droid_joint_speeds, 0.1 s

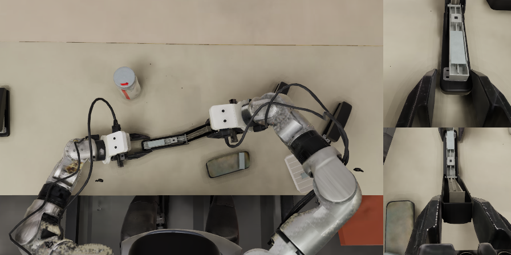R joints -94 -63 102 12 61 -9 59, 277 -68 95, -16 67 -73, 98 21 -2, 26. L joints -18 51 -27 10 -29 -6 -56, 242 86 9, 19 -88 -44, -98 -22 2, 29. Camera 153 -2 855, 16 -3 -99, 3 -100 3

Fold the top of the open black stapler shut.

[-0.06, 0.23, -0.35, -0.35, 0.06, 0.60, -0.33, 0.74, 0.00, 0.00, 0.00, 0.00, 0.00, 0.00, 0.00, 1.00]
